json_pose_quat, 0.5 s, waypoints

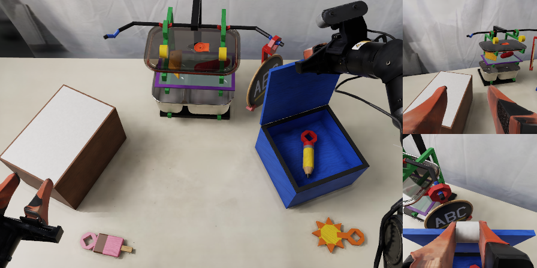R 481 -251 319, 71 27 -65, 36 -93 0, 26. L 192 254 320, 97 -18 -18, -19 -98 -3, 49. Camera -20 -20 849, 50 0 -86, 1 -100 0
{"right": {"position": [0.481, -0.251, 0.319], "rotation": [0.076, -0.894, -0.164, -0.410], "gripper": 0.026}, "left": {"position": [0.192, 0.254, 0.320], "rotation": [0.051, 0.764, -0.080, 0.638], "gripper": 0.049}}

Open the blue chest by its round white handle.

{"right": {"position": [0.505, -0.244, 0.317], "rotation": [0.072, -0.893, -0.161, -0.415], "gripper": 0.016}, "left": {"rotation": [0.052, 0.764, -0.081, 0.638], "gripper": 0.050}}
